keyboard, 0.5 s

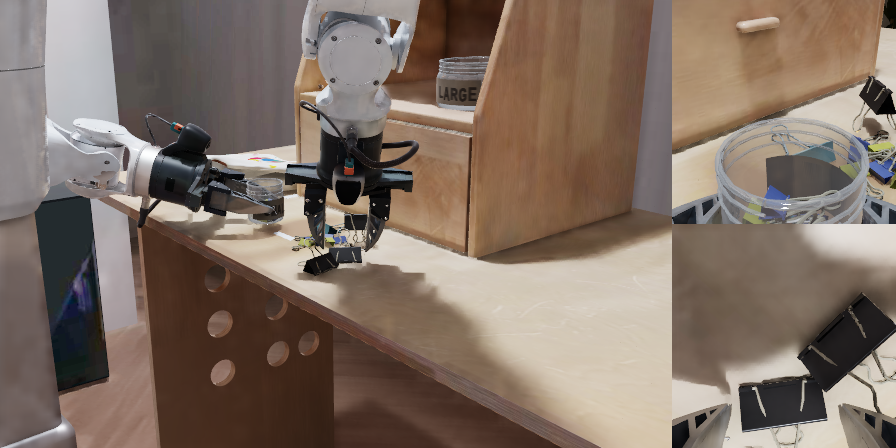R 8 301 890, -2 96 28, -100 -3 4, 49. L -103 288 1035, 96 26 -9, -9 0 -100, 50. Camera 323, 0 29 96, 100 1 0

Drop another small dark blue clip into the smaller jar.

R> a2 r37 w4 k3 e3 x1 L> x41
